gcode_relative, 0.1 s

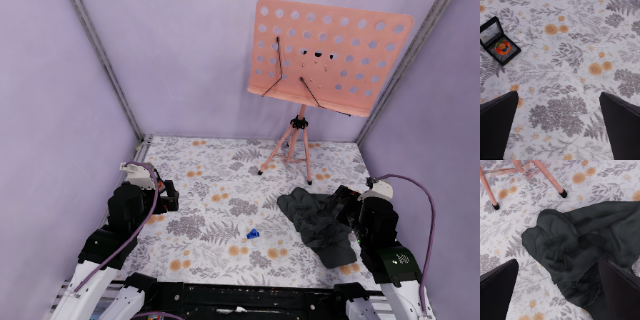R 252 -293 252, 91 -10 -41, -22 -94 -25, 84. L 260 274 254, 92 -3 -39, 1 -99 12, 84. Camera -105 18 875, 64 2 -77, 4 -100 1

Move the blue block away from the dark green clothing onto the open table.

T2 G91 G1 X-0.2 Y-7.3 Z-4.9 A1.0 B1.2 C-1.5 S84.4
